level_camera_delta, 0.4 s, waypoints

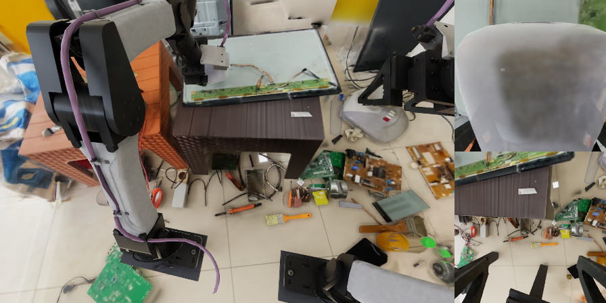R 256 289 216, -25 90 35, 96 27 -2, 90. L -116 443 489, 13 93 35, -3 36 -93, 78. Camera 512, -8 91 42, 100 9 0

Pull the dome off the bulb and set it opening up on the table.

R468519520501480532500 L580439460546541463479
